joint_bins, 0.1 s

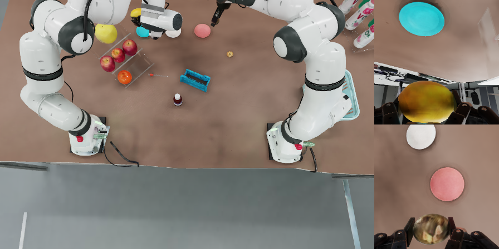R joints 36 35 -9 -91 24 126 -50, 596 -139 150, -7 22 -97, 90 -40 -16, 54. L joints -33 31 -11 -105 71 107 47, 604 281 173, 54 67 -50, -78 63 1, 72. Camera -280 -21 1177, 26 1 -96, 4 -100 0

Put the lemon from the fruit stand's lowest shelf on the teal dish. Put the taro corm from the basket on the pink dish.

128 137 129 138 129 128 132 43 129 132 130 127 135 135 125 95
